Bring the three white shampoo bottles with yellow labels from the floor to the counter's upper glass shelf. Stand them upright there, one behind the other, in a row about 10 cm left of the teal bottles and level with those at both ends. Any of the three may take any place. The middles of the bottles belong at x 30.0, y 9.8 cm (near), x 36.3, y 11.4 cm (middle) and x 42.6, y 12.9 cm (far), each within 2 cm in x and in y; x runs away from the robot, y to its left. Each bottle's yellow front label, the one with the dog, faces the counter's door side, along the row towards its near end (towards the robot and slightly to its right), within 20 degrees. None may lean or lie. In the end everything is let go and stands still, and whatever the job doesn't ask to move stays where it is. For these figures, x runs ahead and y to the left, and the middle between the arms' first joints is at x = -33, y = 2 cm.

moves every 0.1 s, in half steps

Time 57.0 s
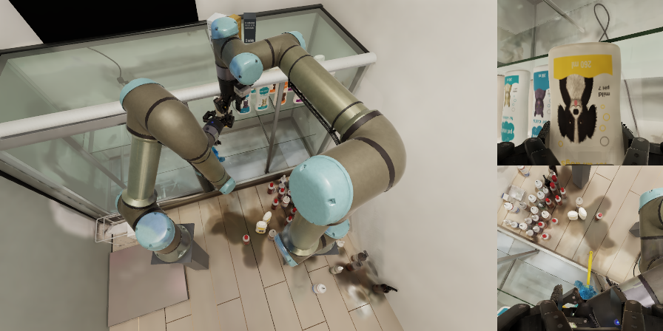C558 R485655407500600500426500433056 L473687447526519594404500527070

hold
hold
L498498513500498500490
L495502548500492500490
L488504598500482500490
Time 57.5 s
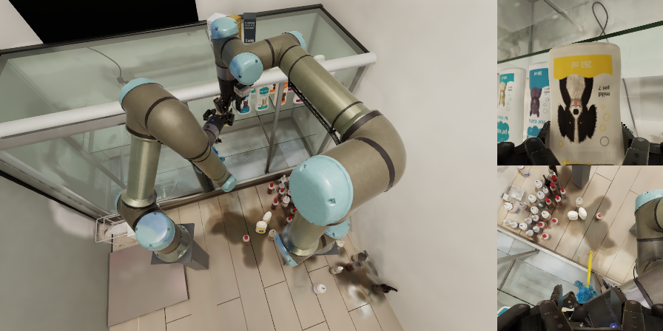C558 R485655407500600500426500433056 L473687449525519595403500526070

L476508637500474500490
L462506660500470500490
L448504665500470500490
L442502652500472500490
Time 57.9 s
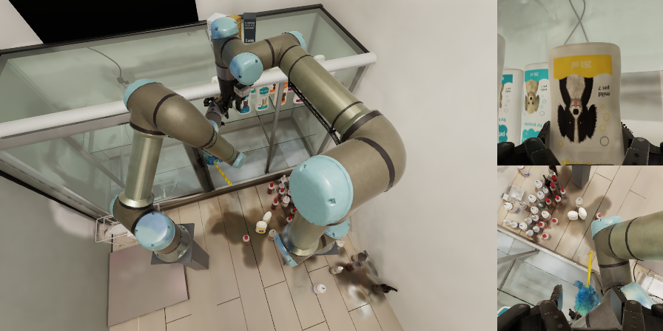C558 R485655407500600500426500433056 L467688476508519598400500508070

L444500623500478500490
L458500579500486500490
L481500536500494500490
L494502509
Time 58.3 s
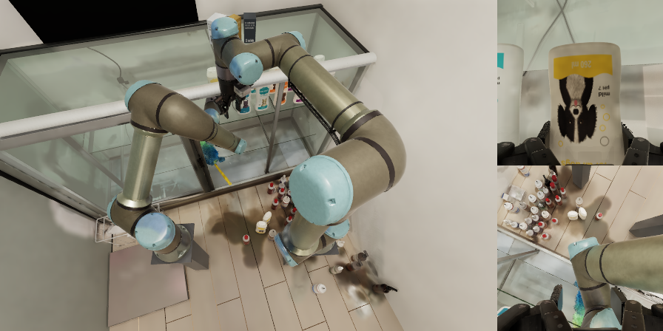C558 R485655407500600500426500433056 L459687493498519598400500498070

hold
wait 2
L507508507
L515514513
L517516515
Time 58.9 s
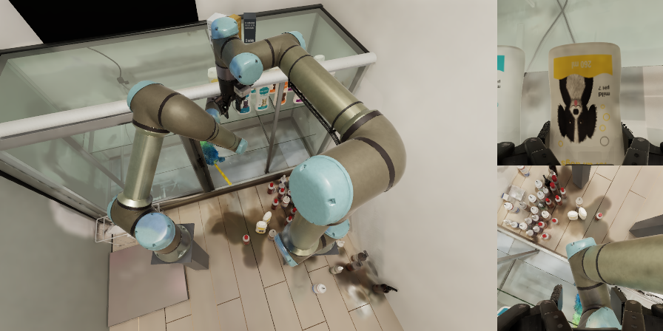C558 R485655407500600500426500433056 L460688494498519598400500498070

L510514510
L505510503
L502506500
hold
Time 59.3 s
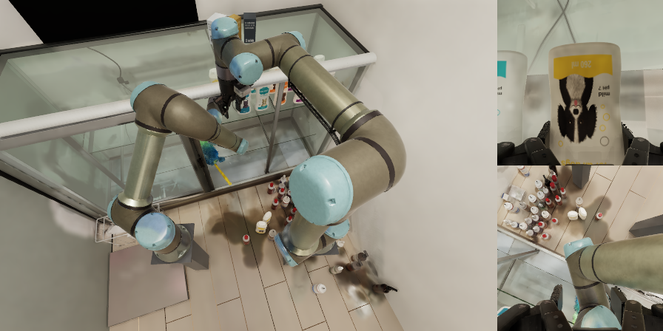C558 R485655407500600500426500433056 L461690496498519598400500498070

L500502500500500500514
L500502500500500500513
L500502500500500500513
L500502500500500500510
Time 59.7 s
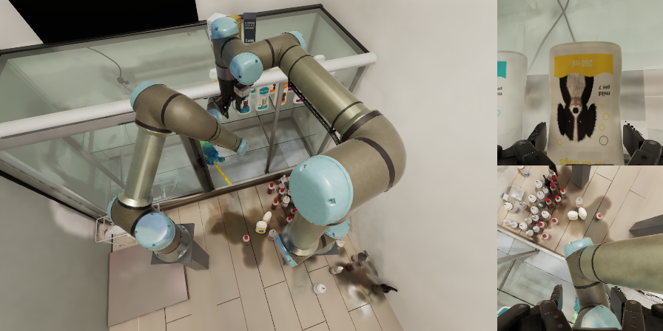C558 R485655407500600500426500433056 L461690496498519598400500498083

L500496490500500500505
L502488479500500500505
L503482471500500500505
L501478471
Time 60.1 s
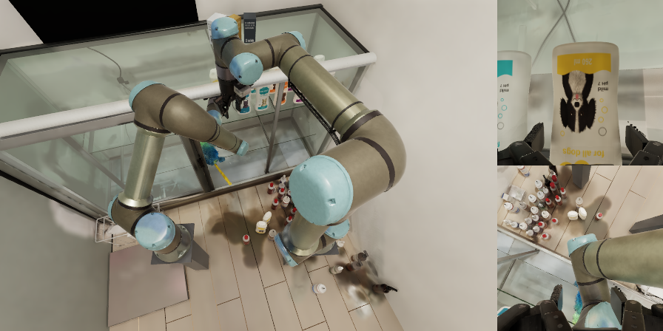C558 R485655407500600500426500433056 L462689492498519598400500498088

L499480472
L501480471
L501480471
L502484477
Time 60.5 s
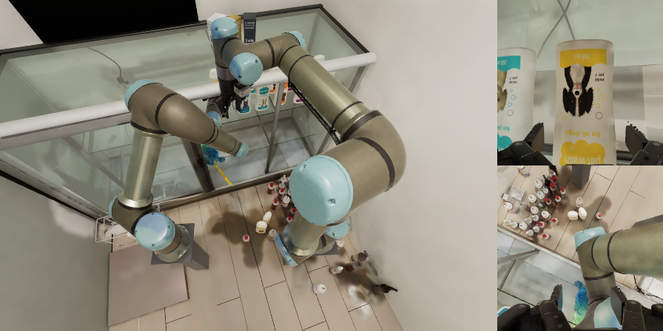C558 R485655407500600500426500433056 L462686487498519598400500498088

L500488488
L499494496
L500496498
hold
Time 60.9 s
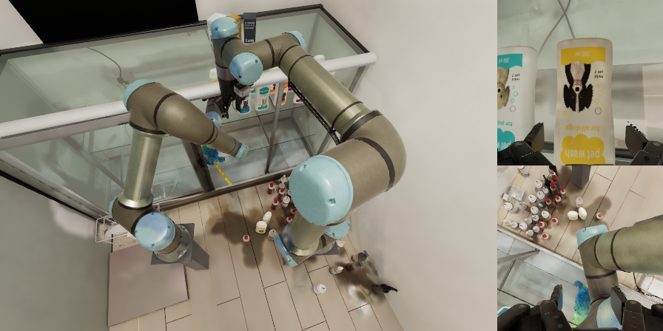C558 R485655407500600500426500433056 L462685486498519598400500498088

hold
L506500487500504500500
L523504451498512500500
L544508400498526500500
L557508354500538500500
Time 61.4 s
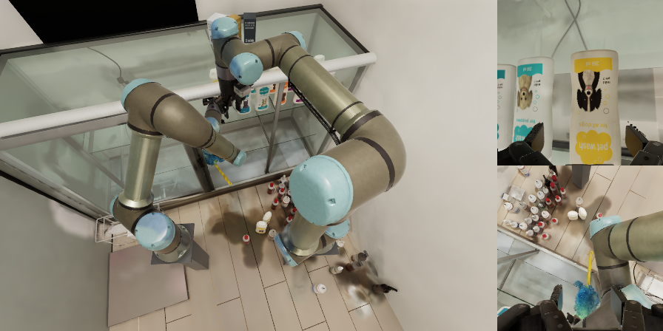C558 R485655407500600500426500433056 L467686474508520598400500508088

L556506324500546500500
L547500312500548500500
L532494319500544500500
L519490348502536500500
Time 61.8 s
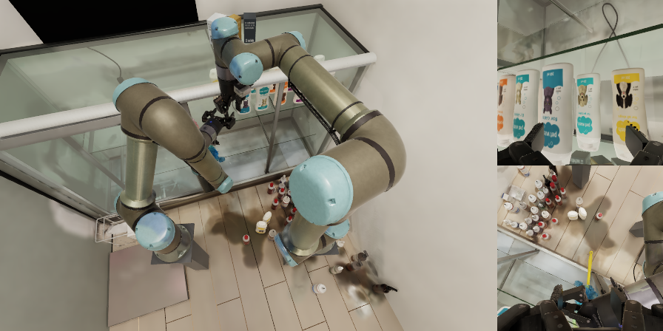C558 R485655407500600500426500433056 L474686441535520591407500536088

L509492400502524500500
L503494455502512500500
L502498489
hold
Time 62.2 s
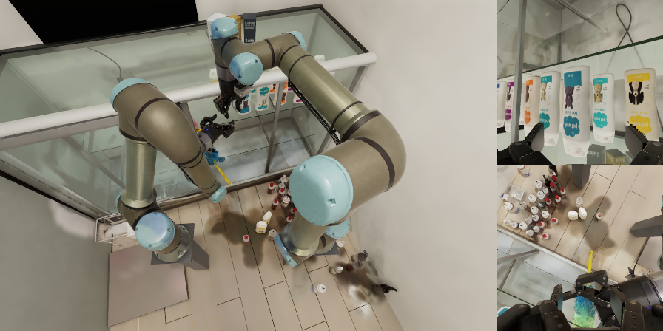C558 R485655407500600500426500433056 L475685432543519589410500543088

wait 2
L500500498
L494502491498506502500
L488504478498512502500
L481506463496520503500
L478504449498524502500
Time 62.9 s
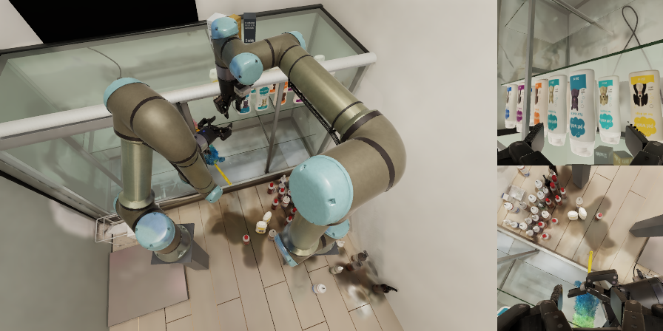C558 R485655407500600500426500433056 L473686428550520584414500551088

L475502436498530502500
L473500422498532500500
L472498410498534500500
L472494399500534500500
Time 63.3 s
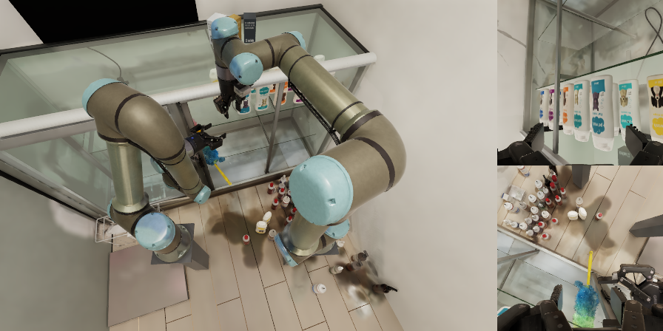C558 R485655407500600500426500433056 L469686413566522572427500568088

L476490397502534500500
L478486396502530498500
L479486402502526498500
L483486414502522498500
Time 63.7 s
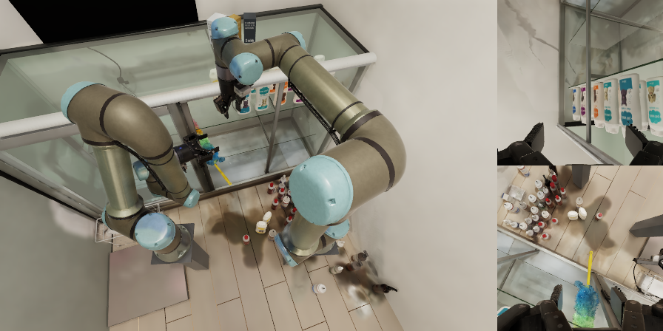C558 R485655407500600500426500433056 L465683394579520558441500581088

L487488433502518498500
L492492459500512498500
L495498483
L499500496
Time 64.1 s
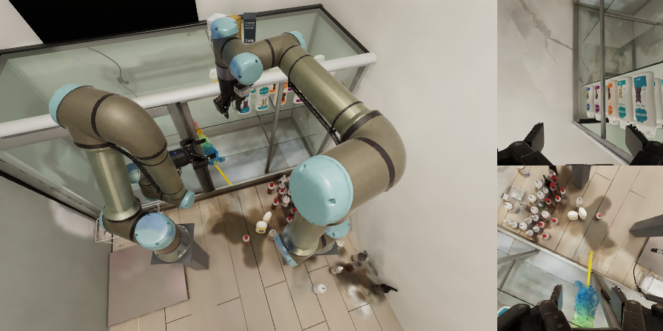C558 R485655407500600500426500433056 L463682387583519552447500585088

hold
hold
hold
hold
R501512504500498500500
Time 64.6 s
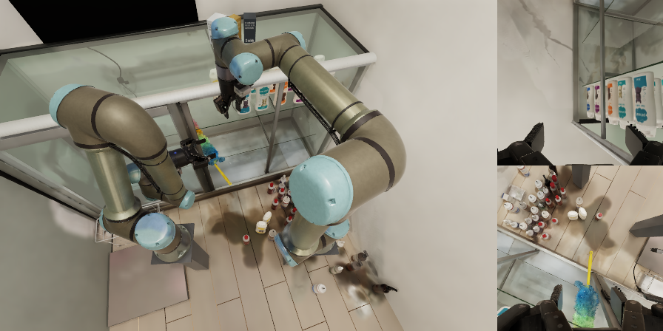C558 R485655407500600500426500433056 L464682387583519552447500585088

R503546516500492500500
R506592529500482500500
R511640537500474500500
R521672535500468500500
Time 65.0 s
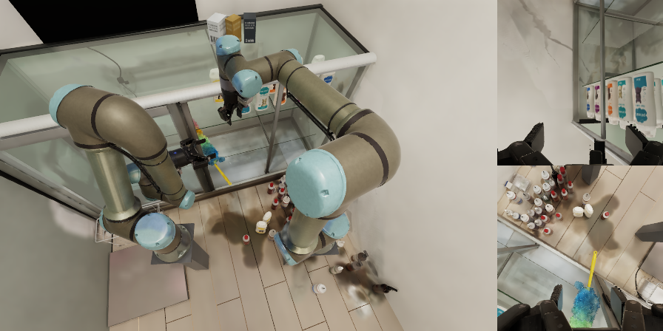C558 R487672412500600500435500424056 L464682387583519552447500585088

R533696524500466500500
R542704508498462500500
R549702489498462500500
R554688473498462500500
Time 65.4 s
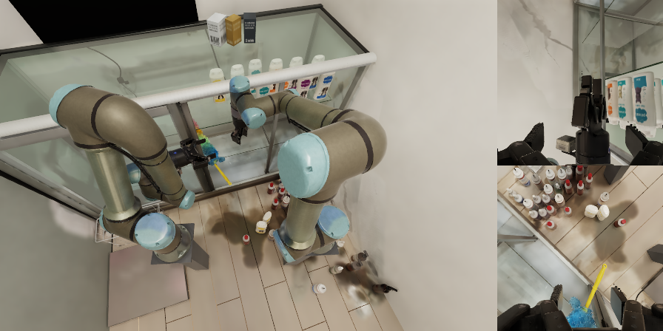C558 R493704413500600500452500412056 L464682387583519552447500585088

R554664461500466500500
R549634456500470500500
R539600460500478500500
R525562473500486500500
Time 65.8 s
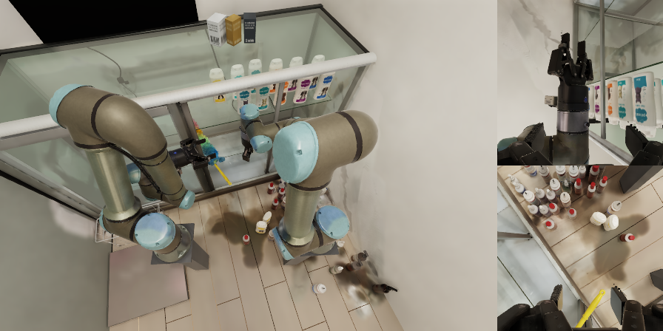C558 R502730406500600500470500405056 L464682387583519552447500585088

R512528488500494500500
R501508496
hold
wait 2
R500508502
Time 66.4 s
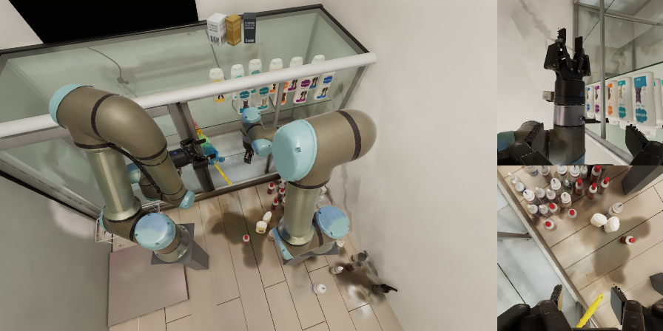C558 R504734404500600500472500404056 L464682387583519552447500585088

R502526510500494500500
R506552521500488500500
R510582531500480500500
R517608535498476498500
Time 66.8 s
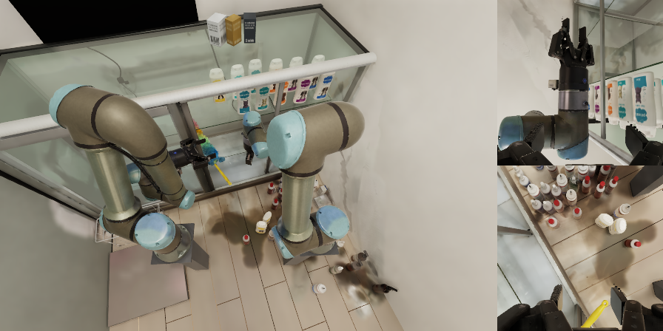C558 R505744408500600500481500402056 L464682387583519552447500585088

R523632536498470500500
R531652533500466500500
R537670521500462500500
R544684506500460498500
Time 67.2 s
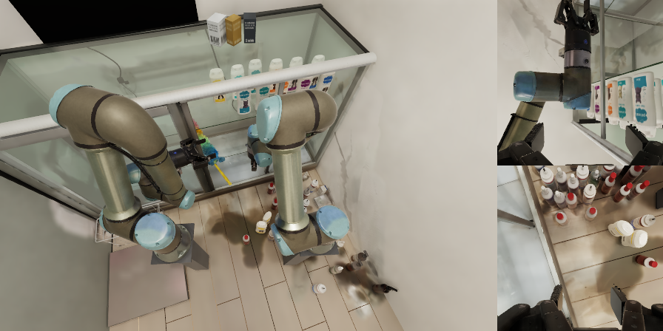C558 R509768413500600500499500400056 L464682387583519552447500585088

R551690490500458500500
R554690473500456500500
R556688453500454500500
R558682432498454500500
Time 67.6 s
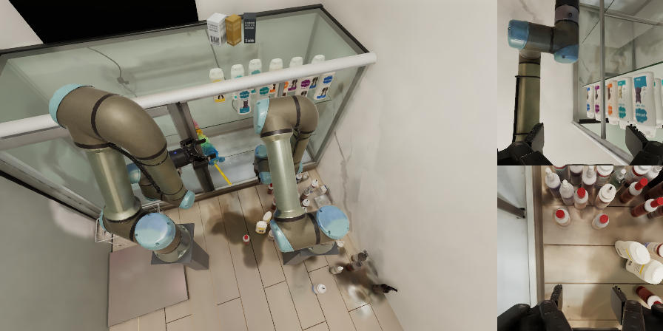C558 R520807408500600500531500405056 L464682387583519552447500585088

R559670417500456500500
R553652406500458500500
R548634399500460500500
R543614396500464500500
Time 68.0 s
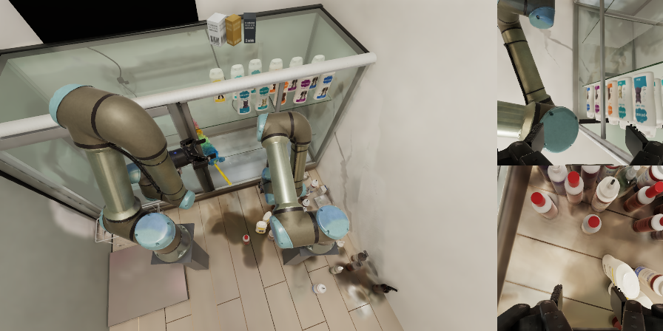C558 R530834391500600500555500416056 L464682387583519552447500585088

R537596397500468500500
R528576405500472500500
R523558418500476500500
R517538440500482500500
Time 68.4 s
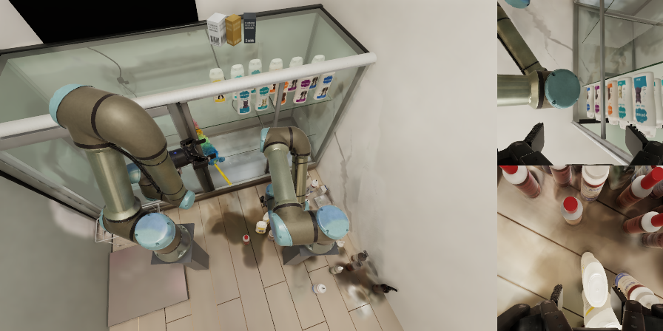C558 R535848374500600500569500427056 L464682387583519552447500585088

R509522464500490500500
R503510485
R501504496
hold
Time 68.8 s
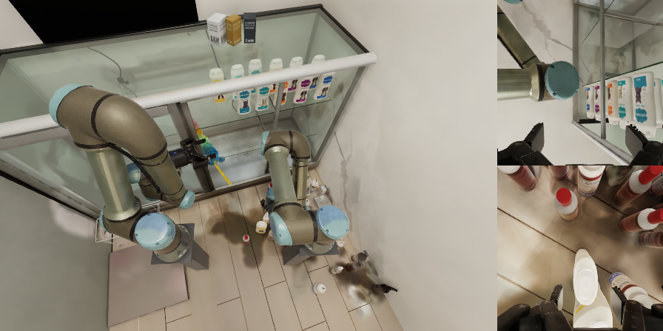C558 R536850371500600500571500429056 L464682387583519552447500585088

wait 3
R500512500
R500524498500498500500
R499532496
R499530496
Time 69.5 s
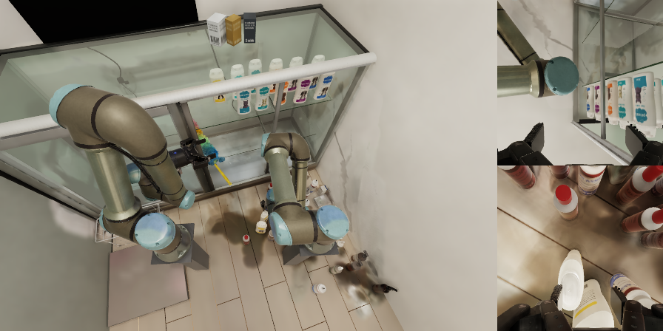C558 R536854371500600500571500430056 L464682387583519552447500585088

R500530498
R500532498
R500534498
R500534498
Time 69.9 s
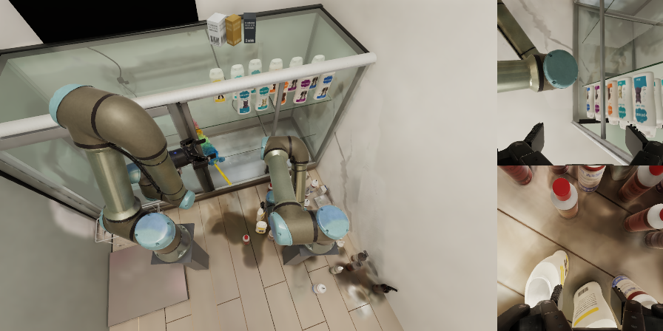C558 R536859370500600500571500430056 L464682387583519552447500585088

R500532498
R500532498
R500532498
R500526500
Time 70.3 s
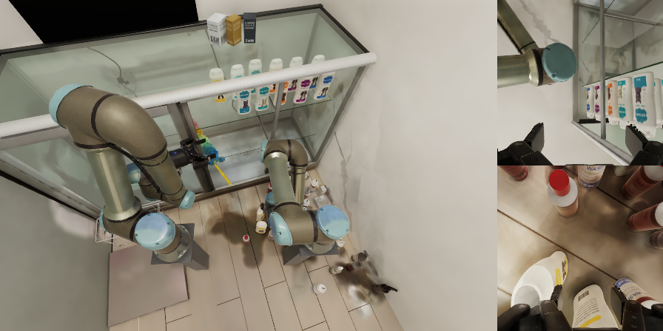C558 R536865370500600500571500430056 L464682387583519552447500585088

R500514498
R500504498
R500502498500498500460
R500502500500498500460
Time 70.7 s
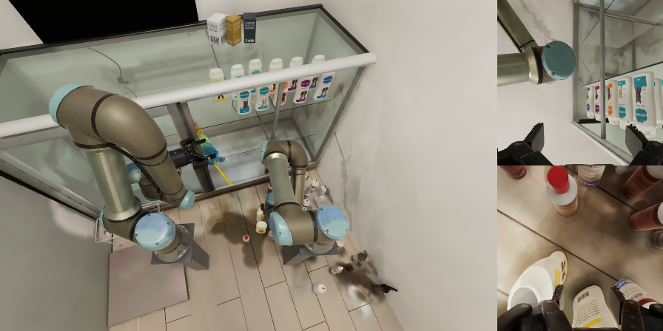C558 R536867370500600500572500430045 L464682387583519552447500585088

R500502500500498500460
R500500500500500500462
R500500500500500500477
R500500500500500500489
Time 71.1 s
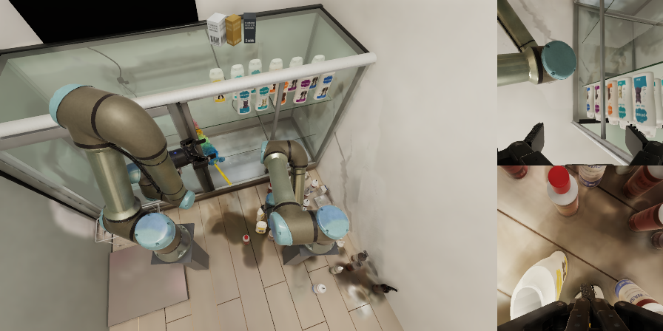C558 R536867370500600500572500430000 L464682387583519552447500585088

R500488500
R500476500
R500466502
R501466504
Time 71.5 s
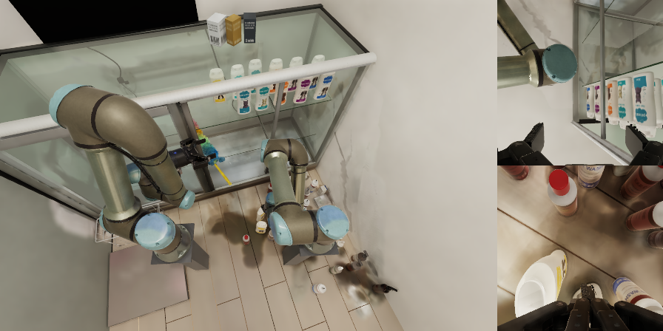C558 R536863370500600500572500430000 L464682387583519552447500585088

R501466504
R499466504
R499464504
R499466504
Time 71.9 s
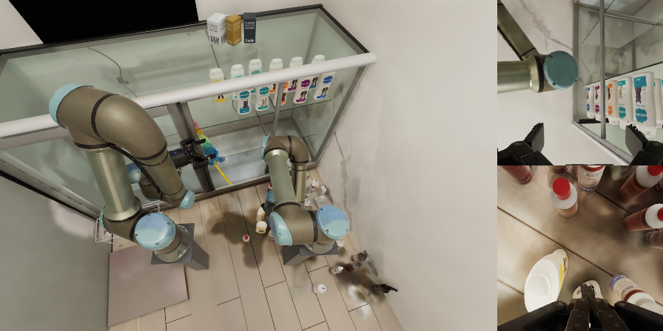C558 R536857370500600500572500430000 L464682387583519552447500585088

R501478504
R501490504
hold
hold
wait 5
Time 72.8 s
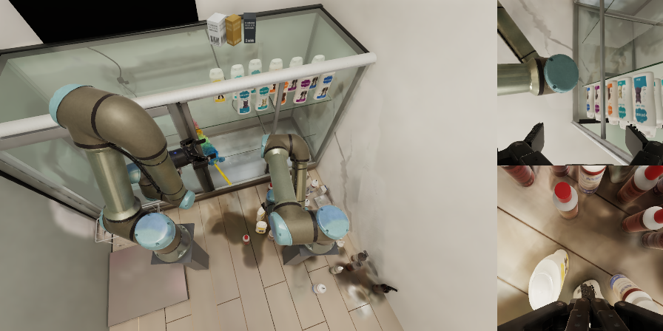C558 R536855370500600500572500430000 L464682387583519552447500585088

R491496508500500500540
R484492513500500500540
R479490518500502500540
R481492518500502500540
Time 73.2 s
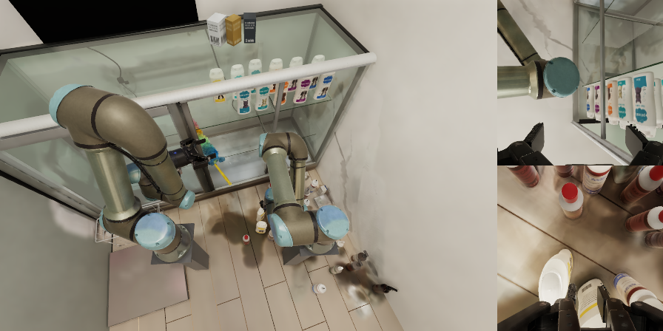C558 R534853372500600500571500430032 L464682387583519552447500585088

R483494516500502500529
R484494513500500500517
R488496511500500500505
R490496510
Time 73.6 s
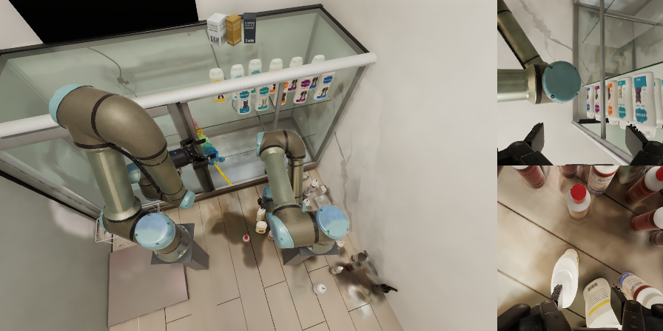C558 R531852375500600500571500430056 L464682387583519552447500585088

R490496510
R490494510
R490496510
R491498508
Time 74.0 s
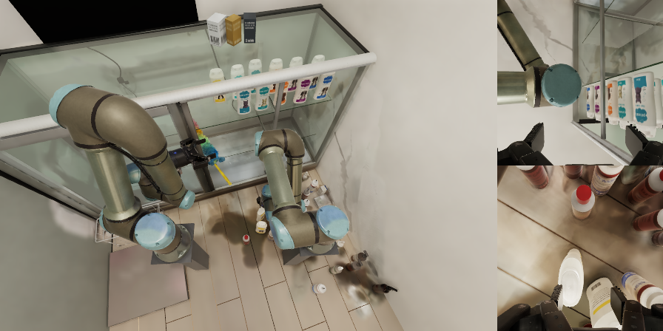C558 R529851376500600500571500430056 L464682387583519552447500585088

R491498508
R493498507
R493498507
R493498505
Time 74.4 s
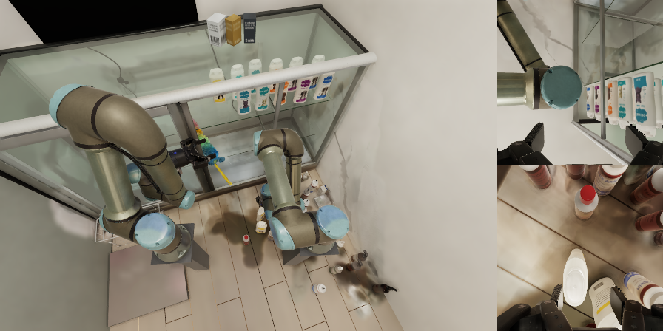C558 R528851377500600500571500430056 L464682387583519552447500585088

R493498505
R495498505
R495498505
R495498505
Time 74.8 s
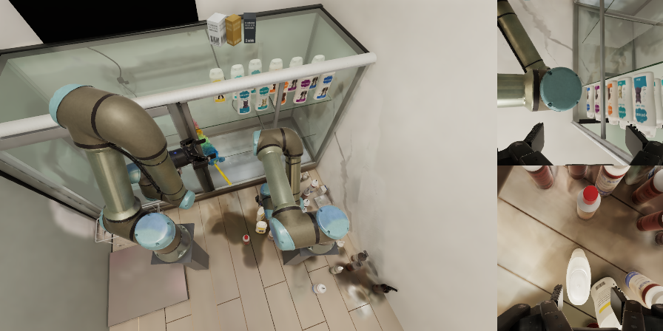C558 R527850378500600500571500430056 L464682387583519552447500585088

R495498505
R497500505
R496500503
R494500503
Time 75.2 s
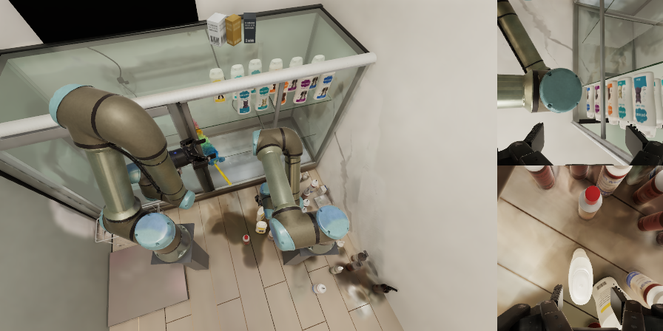C558 R527850379500600500571500430056 L464682387583519552447500585088

R495498505
R495498505
R497498505500502500500
R496500503
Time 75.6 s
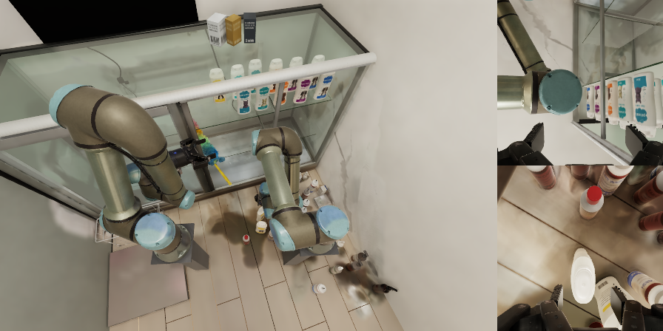C558 R526850379500600500571500429056 L464682387583519552447500585088

hold
hold
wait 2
R498512502
R500524502
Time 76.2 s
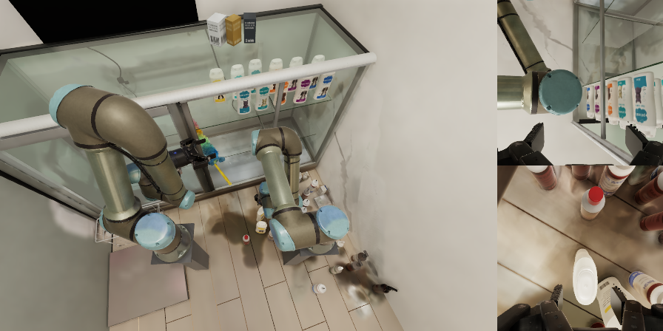C558 R526851380500600500570500429056 L464682387583519552447500585088

R500534500
R501534496
R501534496
R501534494
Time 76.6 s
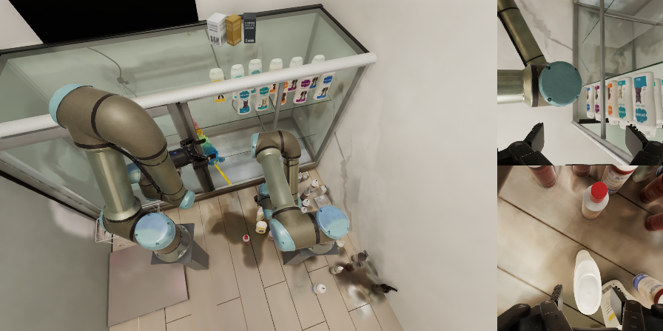C558 R526856381500600500571501429056 L464682387583519552447500585088

R501534496
R501534496
R501536496
R501536494
